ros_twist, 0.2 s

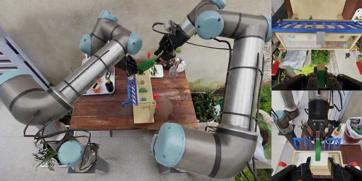R 387 -125 492, -4 55 -84, 100 6 -1, 42. L 381 -44 393, 5 -76 -64, 100 7 0, 15. Camera -134 -17 1036, 52 0 -85, 0 -100 0

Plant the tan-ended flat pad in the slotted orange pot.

right_twist: {linear: {x: -0.005, y: 0.034, z: -0.041}, angular: {x: 0.00, y: 0.00, z: 0.00}}
right_gripper: {position: 0.042}
left_twist: {linear: {x: 0.000, y: -0.002, z: -0.001}, angular: {x: 0.00, y: 0.00, z: 0.00}}
left_gripper: {position: 0.015}
